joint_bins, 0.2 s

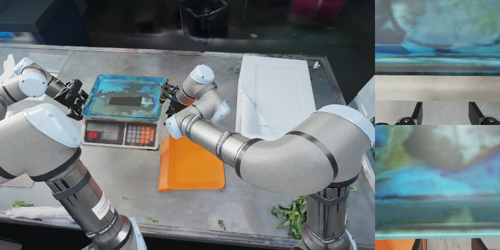R joints -53 -118 -94 -38 112 -45, 586 97 151, 3 50 -87, 100 -8 -1, 59. L joints -55 -118 -82 -90 67 133, 609 439 151, -4 -51 -86, -100 7 1, 58. Camera 2 -32 956, 56 4 -83, 3 -100 -3

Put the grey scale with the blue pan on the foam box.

125 129 129 125 129 124 171 125 129 129 128 127 124 171
